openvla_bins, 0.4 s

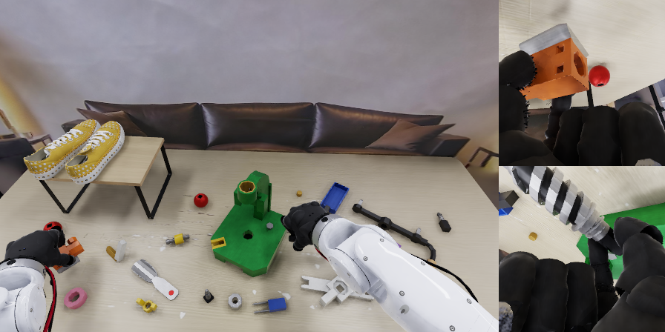R 113 184 676, -25 72 65, -2 67 -75, 14, tips -37 -137 192, -18 -151 190, -42 -128 96, -29 -131 86, -8 -124 83. L -455 216 664, 25 35 91, -74 -53 41, 29, tips -17 134 201, -11 166 186, -28 134 93, -16 135 89, 2 128 78. Camera 686, -1 -73 -69

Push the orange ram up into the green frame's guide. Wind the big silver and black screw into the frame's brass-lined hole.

120 101 105 127 109 144 0 128 128 128 128 128 128 128 128 128 128 128 128 128 128 128 137 124 127 136 129 156 1 128 128 128 128 128 128 128 128 128 128 128 128 128 128 128
